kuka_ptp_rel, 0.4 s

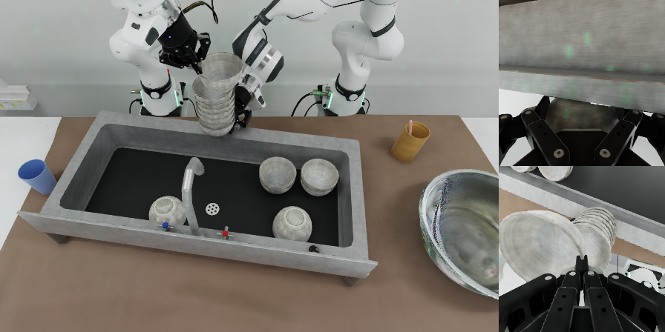R joints 50 -13 -27 -99 15 82 17, 396 -157 401, -23 29 -93, 13 -94 -33, 3. L joints -29 13 -46 -140 135 112 27, 348 -127 135, 87 -48 -10, 48 88 -1, 86. Camera 1046 -44 895, -58 2 -81, 1 100 2

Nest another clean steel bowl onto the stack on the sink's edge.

R: PTP_REL {A1 -0.42, A2 -3.32, A3 0.96, A4 -3.79, A5 -0.87, A6 1.17, A7 0.72}
R: GRIP(0.0)
L: GRIP(81.6)
